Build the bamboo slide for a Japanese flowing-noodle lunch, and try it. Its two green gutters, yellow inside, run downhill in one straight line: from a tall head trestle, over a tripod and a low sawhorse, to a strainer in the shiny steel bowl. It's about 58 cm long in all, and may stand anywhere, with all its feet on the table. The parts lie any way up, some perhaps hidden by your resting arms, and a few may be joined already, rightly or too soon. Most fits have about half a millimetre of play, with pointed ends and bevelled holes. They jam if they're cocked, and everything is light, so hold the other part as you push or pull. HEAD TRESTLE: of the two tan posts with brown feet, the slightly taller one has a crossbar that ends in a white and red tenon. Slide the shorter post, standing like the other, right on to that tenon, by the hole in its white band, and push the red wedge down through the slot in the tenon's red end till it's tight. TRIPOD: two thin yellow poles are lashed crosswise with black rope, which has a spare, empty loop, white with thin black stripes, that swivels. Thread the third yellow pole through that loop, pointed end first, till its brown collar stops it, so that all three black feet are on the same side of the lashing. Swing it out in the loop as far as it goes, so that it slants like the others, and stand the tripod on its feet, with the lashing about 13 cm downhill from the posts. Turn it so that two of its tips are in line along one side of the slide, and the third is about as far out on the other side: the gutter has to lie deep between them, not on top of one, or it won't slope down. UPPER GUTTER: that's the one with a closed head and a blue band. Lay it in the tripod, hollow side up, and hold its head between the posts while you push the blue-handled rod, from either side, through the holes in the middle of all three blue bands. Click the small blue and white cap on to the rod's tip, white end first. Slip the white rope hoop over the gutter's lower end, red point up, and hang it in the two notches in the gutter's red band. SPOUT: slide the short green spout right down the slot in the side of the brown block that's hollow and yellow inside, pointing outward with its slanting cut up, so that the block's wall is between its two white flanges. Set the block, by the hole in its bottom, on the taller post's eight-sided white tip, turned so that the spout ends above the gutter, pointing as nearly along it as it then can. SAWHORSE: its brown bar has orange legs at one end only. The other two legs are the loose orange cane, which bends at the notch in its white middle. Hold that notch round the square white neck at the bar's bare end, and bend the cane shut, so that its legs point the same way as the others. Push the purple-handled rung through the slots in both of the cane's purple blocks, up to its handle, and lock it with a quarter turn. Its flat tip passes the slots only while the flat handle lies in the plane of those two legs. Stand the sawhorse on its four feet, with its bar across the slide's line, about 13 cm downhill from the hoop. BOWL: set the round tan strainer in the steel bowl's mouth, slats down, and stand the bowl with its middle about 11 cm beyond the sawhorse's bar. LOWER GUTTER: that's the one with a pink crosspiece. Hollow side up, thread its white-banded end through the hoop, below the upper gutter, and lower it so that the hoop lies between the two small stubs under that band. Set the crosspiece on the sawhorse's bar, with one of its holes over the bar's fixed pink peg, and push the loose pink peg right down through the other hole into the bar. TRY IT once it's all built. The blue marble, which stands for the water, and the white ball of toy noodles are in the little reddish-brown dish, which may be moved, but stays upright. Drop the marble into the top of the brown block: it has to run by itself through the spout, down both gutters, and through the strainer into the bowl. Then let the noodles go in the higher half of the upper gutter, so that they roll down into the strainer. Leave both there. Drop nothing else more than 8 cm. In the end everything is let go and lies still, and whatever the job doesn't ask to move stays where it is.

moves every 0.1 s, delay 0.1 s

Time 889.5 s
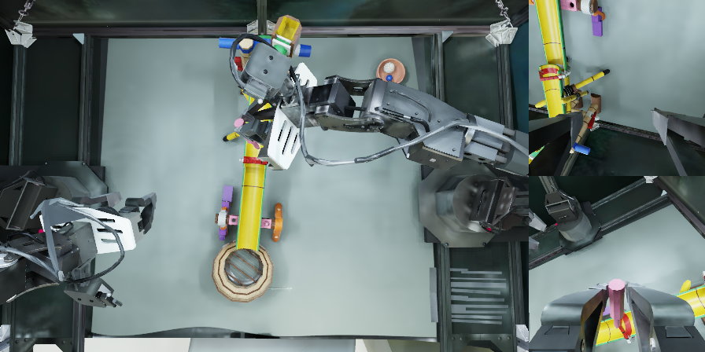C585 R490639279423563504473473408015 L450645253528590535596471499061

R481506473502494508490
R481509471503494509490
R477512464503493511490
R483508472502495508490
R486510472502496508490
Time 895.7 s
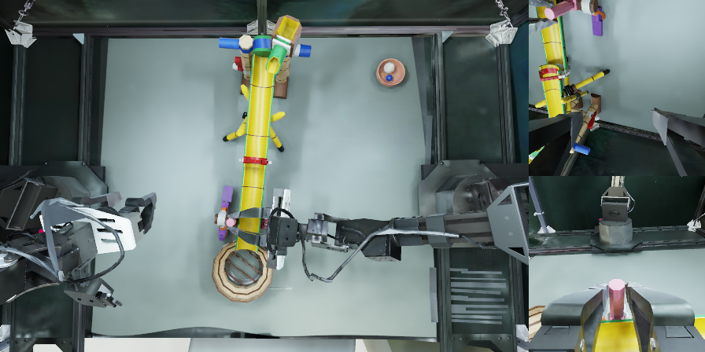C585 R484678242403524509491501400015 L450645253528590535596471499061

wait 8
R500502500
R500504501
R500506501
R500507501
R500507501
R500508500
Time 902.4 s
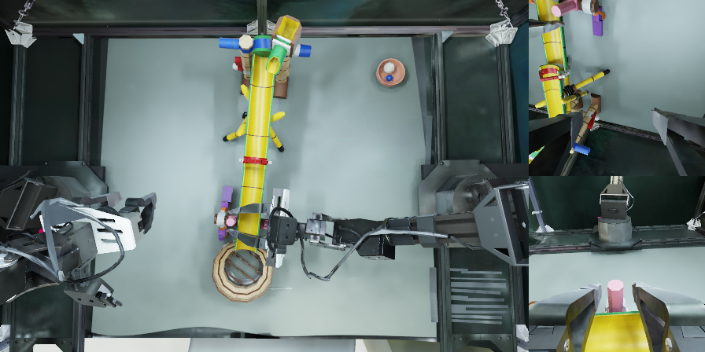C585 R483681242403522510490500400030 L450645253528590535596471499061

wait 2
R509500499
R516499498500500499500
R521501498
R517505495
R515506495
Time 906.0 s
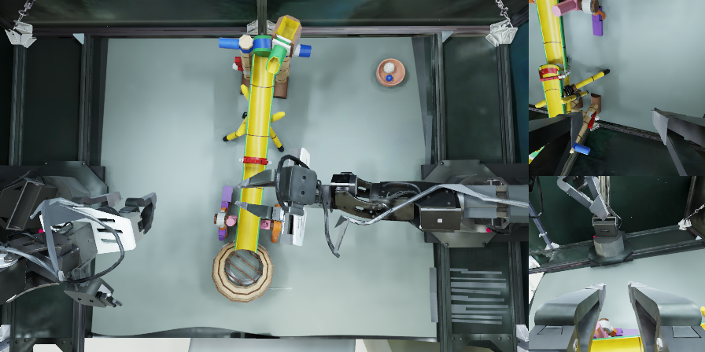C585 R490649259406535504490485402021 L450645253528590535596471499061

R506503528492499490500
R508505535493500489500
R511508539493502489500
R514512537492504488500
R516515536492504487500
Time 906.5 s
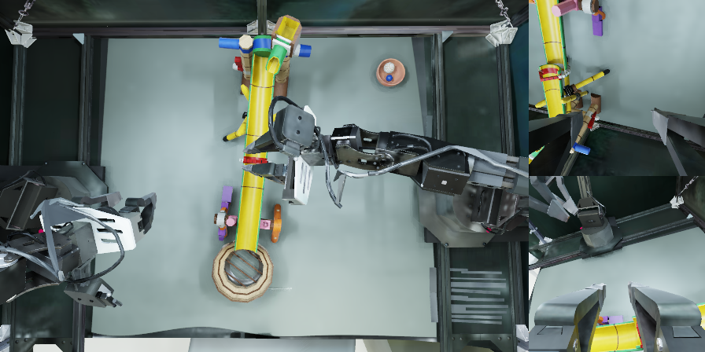C585 R495649273412548502485475404021 L450645253528590535596471499061

R510512523494502490500
R512514522494503490500
R515516524494505489500
R518517530493506488500
R521518534493507487500
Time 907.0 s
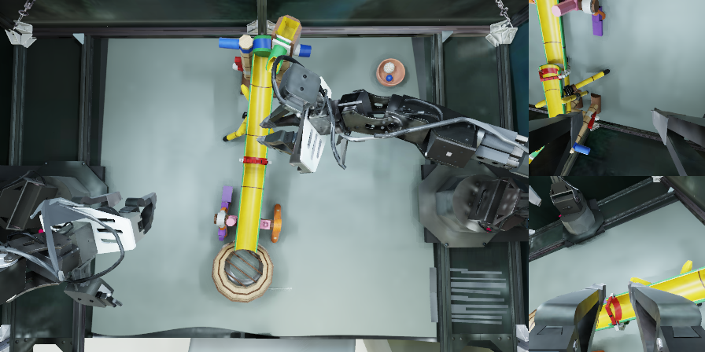C585 R503653286422562503473470409021 L450645253528590535596471499061

R524518533493508487500
R523517530493508487500
R525517528493508487500
R526517528493509488500
R526516526493509489500
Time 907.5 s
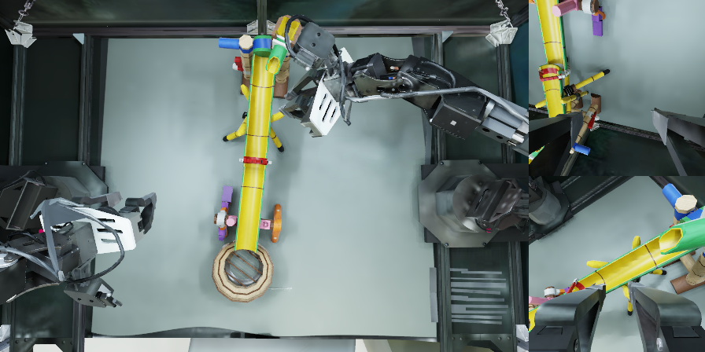C585 R513657298433574507457469415021 L450645253528590535596471499061

R527515525493509488500
R529515525493510488500
R527514522493509489500
R529514522493510489500
R532514522493510488500
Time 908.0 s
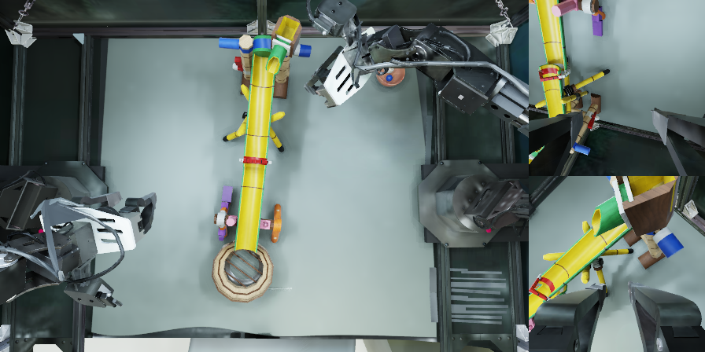C585 R526661309446584510440470426021 L450645253528590535596471499061

R529514519493509489500
R530513519493511490500
R532513519493512489500
R529512517494510490500
R531512516494511490500
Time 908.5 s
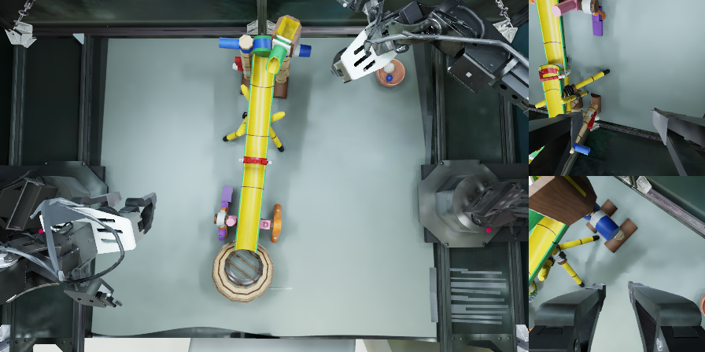C585 R541665318462592511423475441021 L450645253528590535596471499061

R534512515493512490500
R530512513493511491500
R532512513493511490500
R534512513493512489500
R530511510494511491500
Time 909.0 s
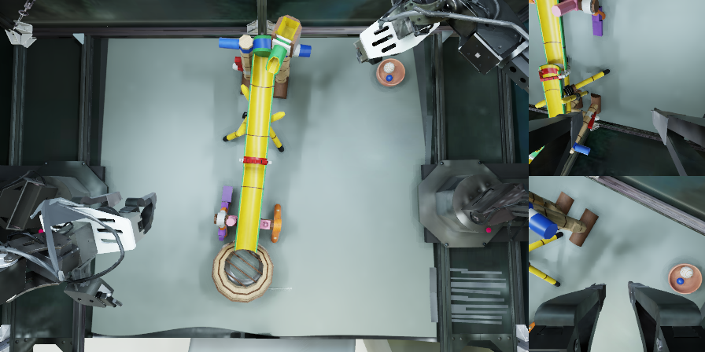C585 R554667323475596509412482455021 L450645253528590535596471499061

R532513510494512491500
R535515510493513490500
R530514508494511491500
R531518508494511491500
R532523506494512491500
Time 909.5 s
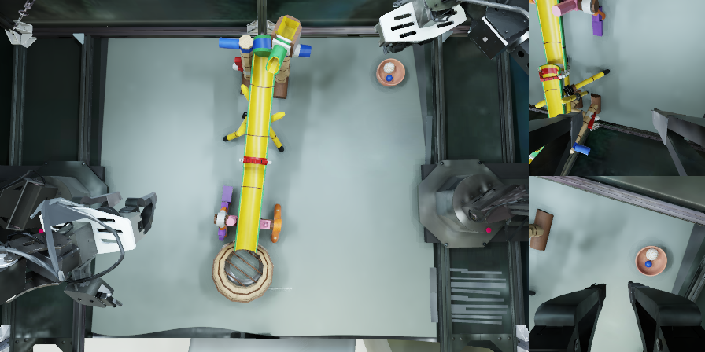C585 R568671329490599507404492474021 L450645253528590535596471499061

R529523504494511492500
R526533501494509493500
R521541498494507494500
R518544497494506494500
R512532496495504496500
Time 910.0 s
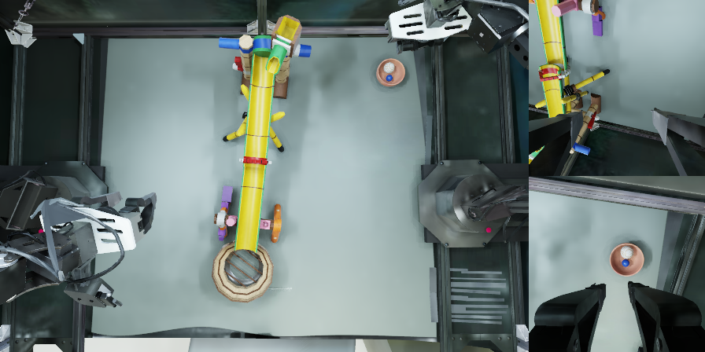C585 R577681331497600505401498486021 L450645253528590535596471499061

R508529495496502497500
R506528493496501498500
R505528492496501498500
R505526492496501498500
R504523492496501498500
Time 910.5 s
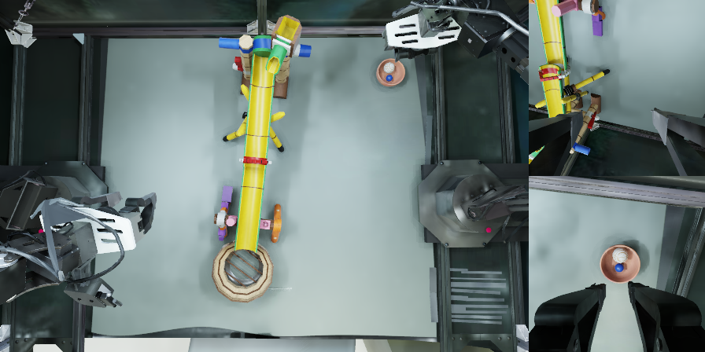C585 R578689330499600504401499487021 L450645253528590535596471499061

R504520492497501499500
R504518493497501499500
R504518493496501498500
R504518492496500498500
R504518492496500498500
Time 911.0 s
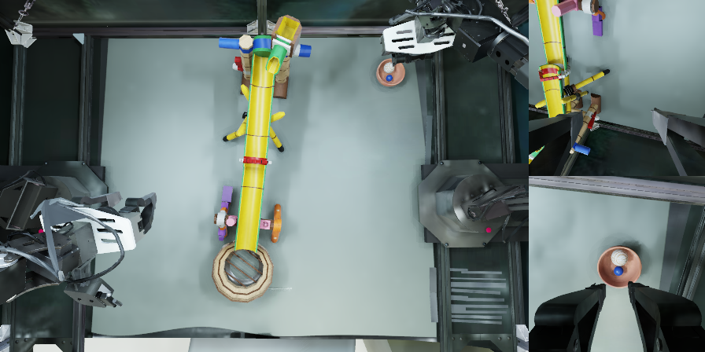C585 R579694330499600504401499488021 L450645253528590535596471499061

R504515493497500498500
R504512493497501498500
R503510493496501499500
R503509493496500499500
R503508493496500499500
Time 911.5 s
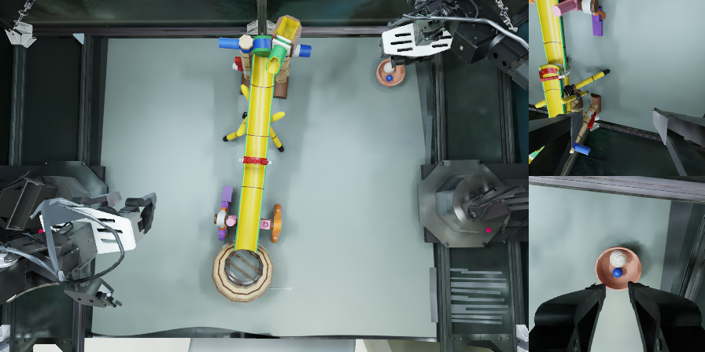C585 R579695330499600504401499488021 L450645253528590535596471499061

R503508493496500498500
R503508493496500498500
R503508493497500498500
R502508494497500499500
R502508494497500499500
R503508493497500499500
R503508493496500499500
R502508493496500499500
R503508493496500498500
R503508494497500498500
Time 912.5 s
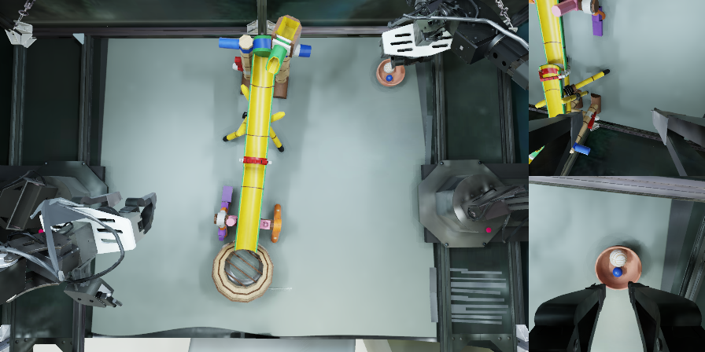C585 R579695329499600503401499488021 L450645253528590535596471499061

R502507494497500499500
R503508494497500499500
R502507494497500499500
R502508494497500499500
R502508494497500499500
R503512494497500498500
R503515493496500498500
R503517493496500498500
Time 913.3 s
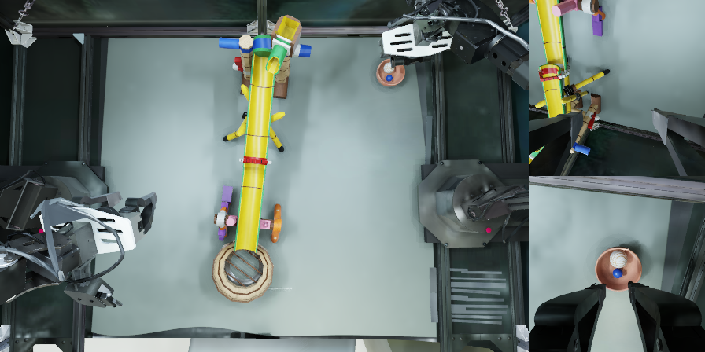C585 R579696330499600504401499488021 L450645253528590535596471499061

R503518493496500499500
R502517493497500499500
R503517493497500499500
R503516493496500498500
R503512493496500498500
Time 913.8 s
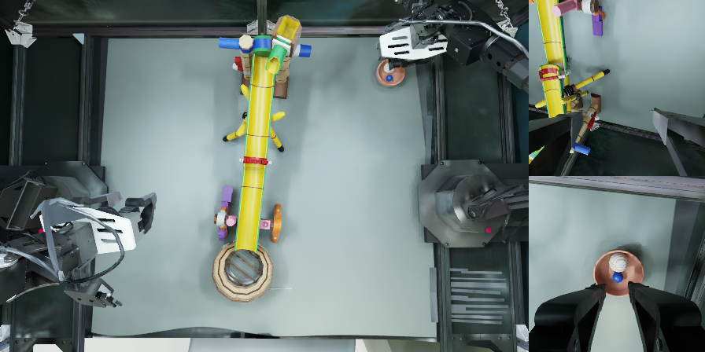C585 R579700330499600504401499488021 L450645253528590535596471499061

R503510492496500498500
R503509492497500499500
R503509493497500499500
R502508493497500499500
R503508493496500499500
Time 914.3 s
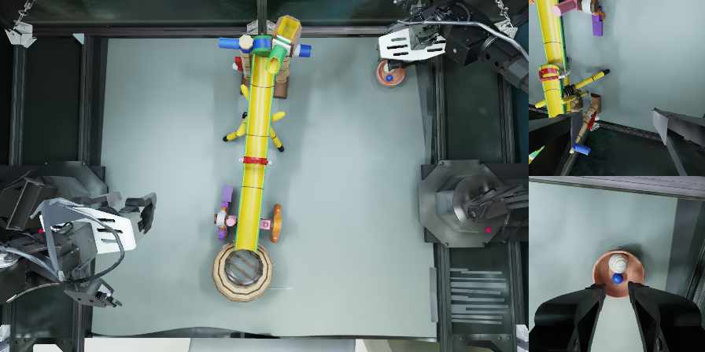C585 R579700330499600504401499488021 L450645253528590535596471499061

R503508493496500499500
R503508493497500498500
R503508493497500498500
R503508493496500499500
R503508493496500499500
R503508493496501499500
R503507493497500499500
R503508493497500498500
R503508493497500498500
R503509491496500498500
R504511490495501498500
R504512488494501498500
R505513488494501498500
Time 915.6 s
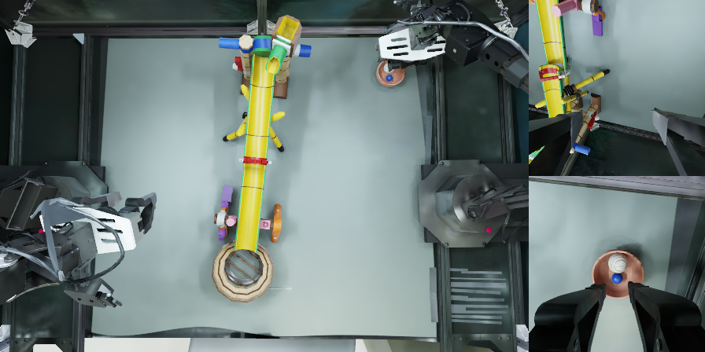C585 R579701329499600503401500488021 L450645253528590535596471499061

R504511489495500498500
R504510489495500498500
R503508492496500498500
R502506494497500499500
R501504496498500499500
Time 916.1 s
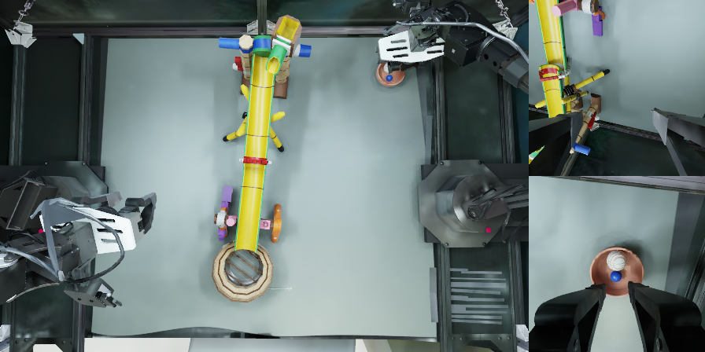C585 R579701329500600502401500488021 L450645253528590535596471499061

R501503498499500500500
R501503497
R501504497
R501503496
R501504495
R501503495
R501504495
R501503495
R502504495
R501504495
R501503495
R501503496
R501503495
R501503495
R501504495
R502504495
R502504494497500499500
R502505493497500499500
R502505493497500499500
R502505494
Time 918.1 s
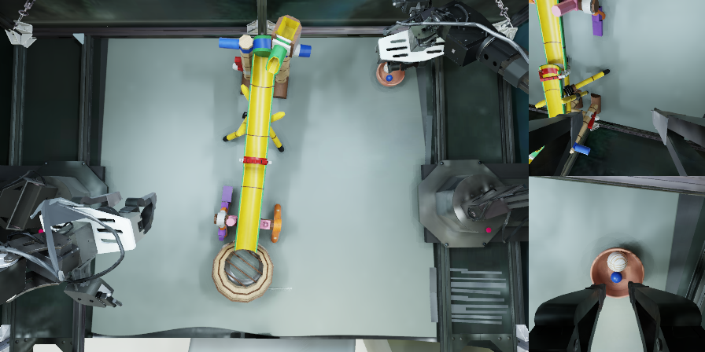C585 R579701329499600502401500488021 L450645253528590535596471499061

R502504494
R501504495
R501503496
R501503497499500499500
R501503497
R501503497
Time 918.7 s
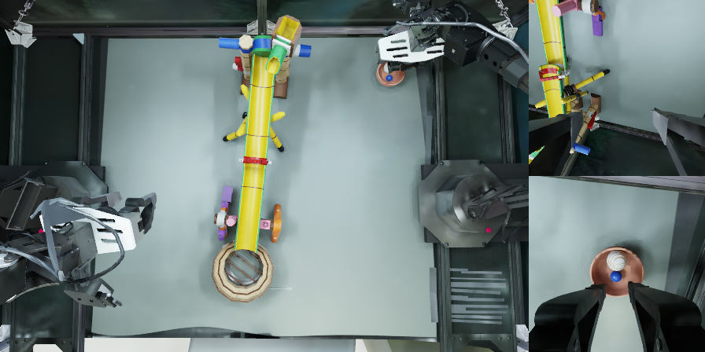C585 R580701329500600502401500488021 L450645253528590535596471499061

R501503496
R501503496
R500503496
R500503496
R501504495
R501503495
R501504495
R501503496
R501503496
R501504495
R501503495
R501503495
R501504495
R501503495
R501503496
R501503495
R501504494
R502505493497501499500
R501505493497501499500
R501504493497500500500
R501504494
R502504495
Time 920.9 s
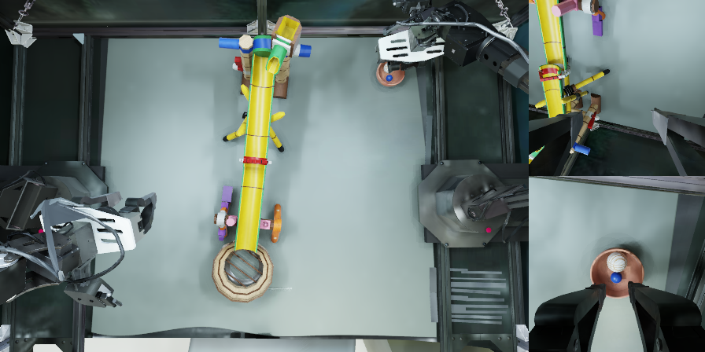C585 R579701329499600502401500488021 L450645253528590535596471499061

R501503495
R502503496
R502503496
R502504496
R501503497
R501503497
R501503497
R501503497
R501503497
R501503498
R501503498
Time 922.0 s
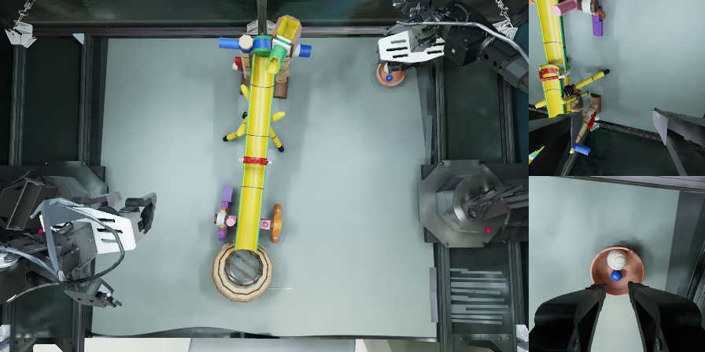C585 R579701328499600501401500488021 L450645253528590535596471499061

R501503498
R501503498
R500502499
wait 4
R500505500
R500509500
R500511500
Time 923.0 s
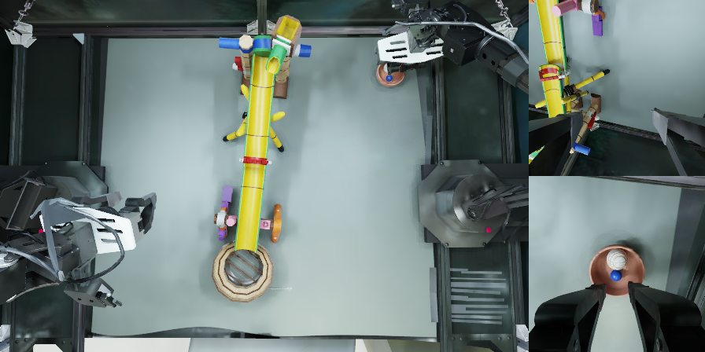C585 R579703329500600501401500488021 L450645253528590535596471499061

R501512498
R502511496
R503512495
R503512495
R503512495
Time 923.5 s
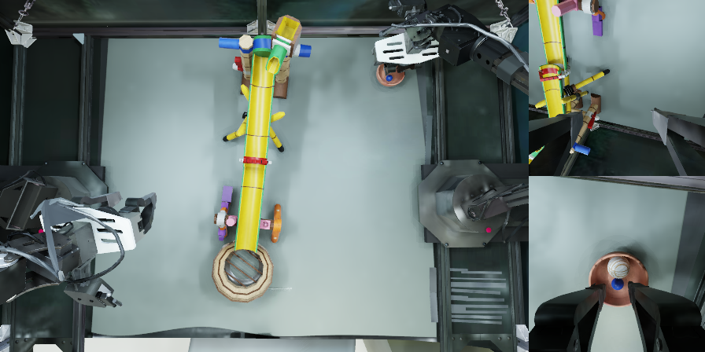C585 R579706329499600501401499488021 L450645253528590535596471499061

R502508495
R502506495
R502504495
R502504495
R503503495
R503503495
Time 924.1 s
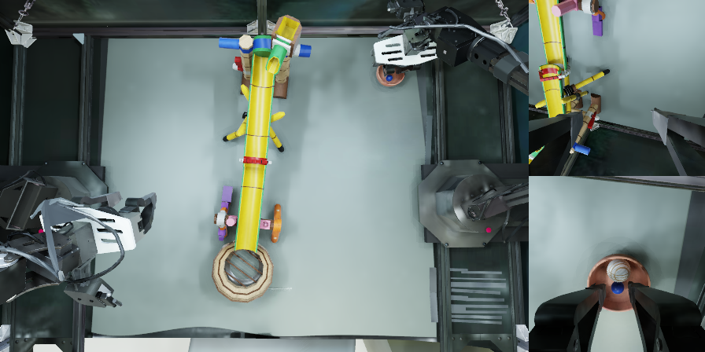C585 R579708329499600501401500488021 L450645253528590535596471499061

R502503496
R501502497
R502503497
R502502497
R502502497
R502502497
R502502497
R502502497
R502502497
R502502497
R501502497
R501501498
hold
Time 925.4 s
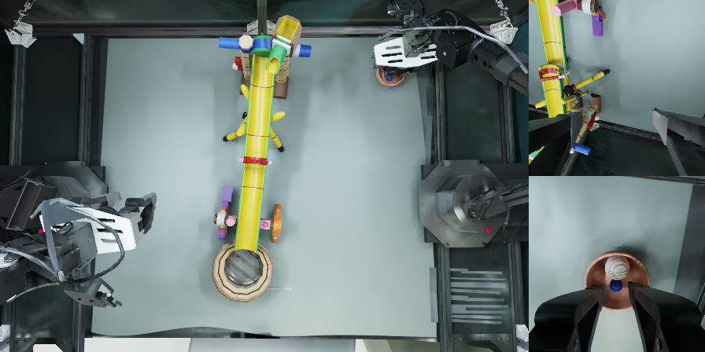C585 R580709328500600500401500488021 L450645253528590535596471499061

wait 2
R500503500
R500506500
R500506500
R500507500
R500508500
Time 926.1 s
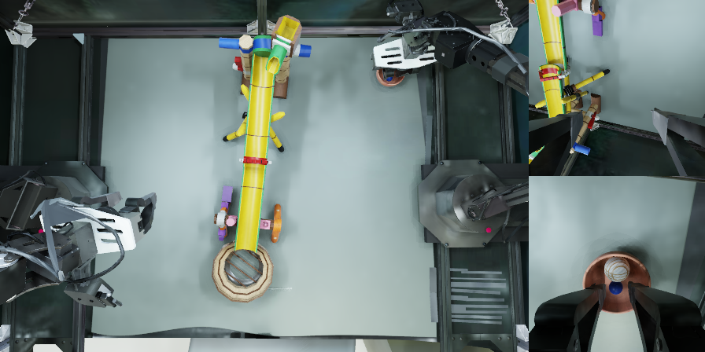C585 R580710328500600500401500488021 L450645253528590535596471499061

R500507500
R500504499
hold
hold
hold
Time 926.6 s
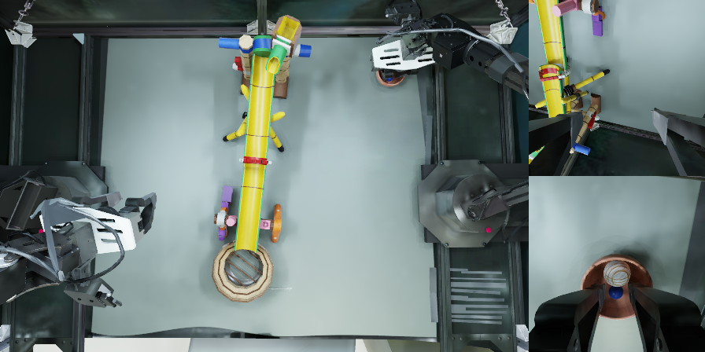C585 R580712328500600500401500488021 L450645253528590535596471499061

hold
hold
hold
R500501500501500500478
R500501500501500500479
R500500501501500500486
R500500500500500500486
R500500501500500500486
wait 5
R499488500
R498476502
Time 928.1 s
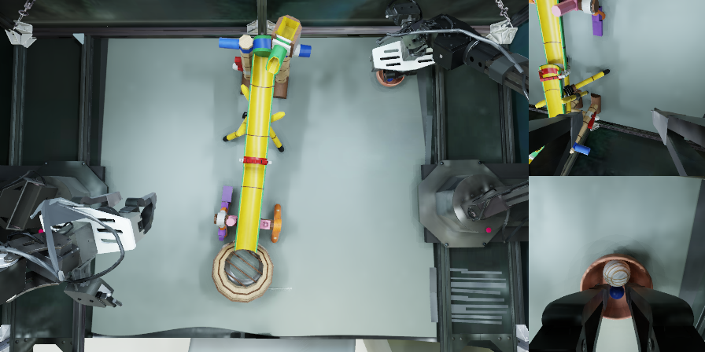C585 R580712327500600499401500488014 L450645253528590535596471499061

R489462510504497501490
R480452520509494503490
R470445525512491503490
R464442526513489504490
R460438525514488504490
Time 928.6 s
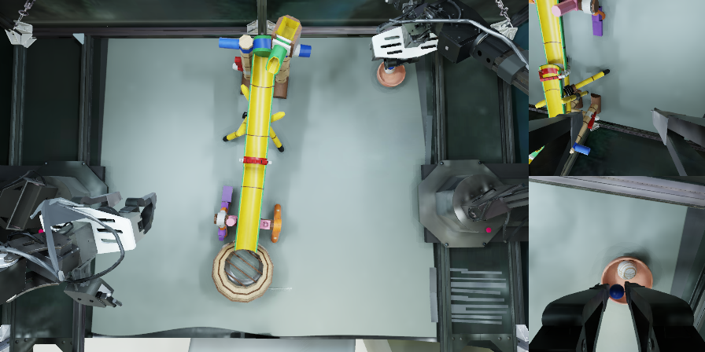C585 R573697333499600506402500480014 L450645253528590535596471499061

R460435522514488505490
R461433518514488505490
R462431514514488505490
R462431510515488506490
R462430507516488506490
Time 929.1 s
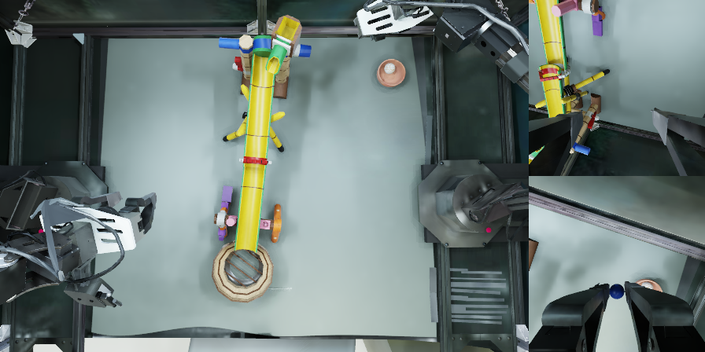C585 R558674340491597522407500464014 L450645253528590535596471499061

R461430503517488507490
R459430499518488508490
R457437495518487508490
R455443493519486509490
R455454491519486510490
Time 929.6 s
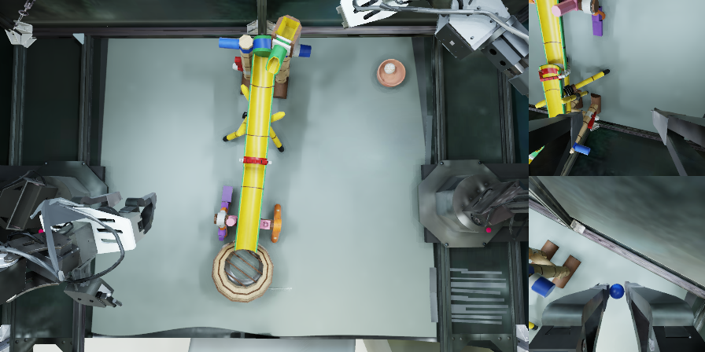C585 R540652339476588541416503446014 L450645253528590535596471499061

R456461490518486510490
R467469492514490508490
R468476489513490508490
R466478487513489509490
R471481487511490508490
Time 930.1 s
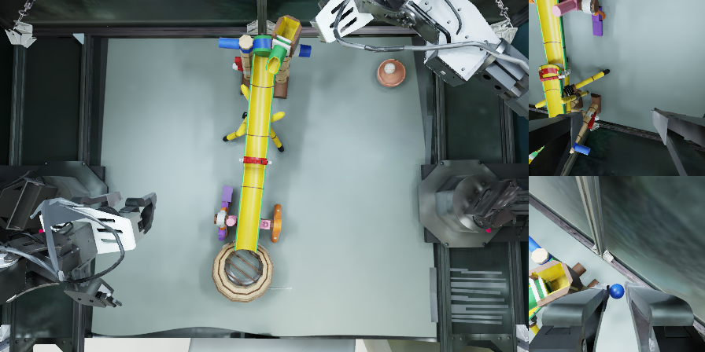C585 R526645336462577551424505435014 L450645253528590535596471499061

R473483485510490507490
R475483485510491507490
R476483485510491507490
R481485487507493506490
R486490489506495505490
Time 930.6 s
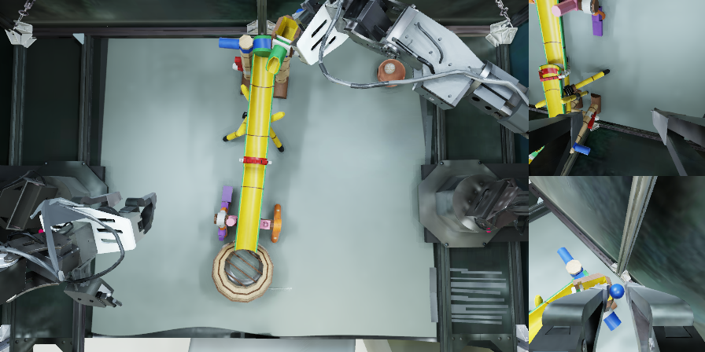C585 R515643331450568553433508426014 L450645253528590535596471499061

R490493492505496505490
R491494492504496505490
R495494494503498504490
R497495495502499503490
R498495496502499503490
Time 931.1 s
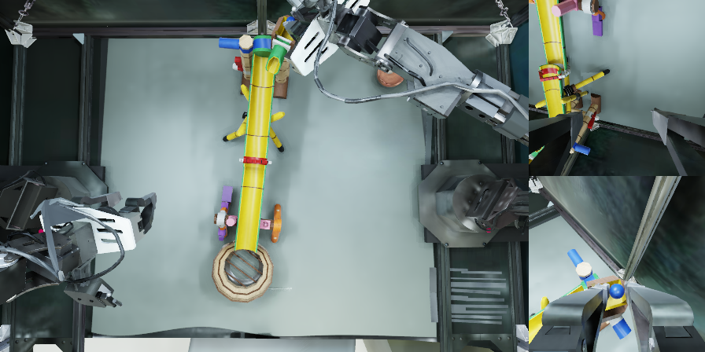C585 R513646330447566553435509424014 L450645253528590535596471499061

R498495496502499503490
R498494496501499503490
R498492496501500503490
R498491497
R499491497
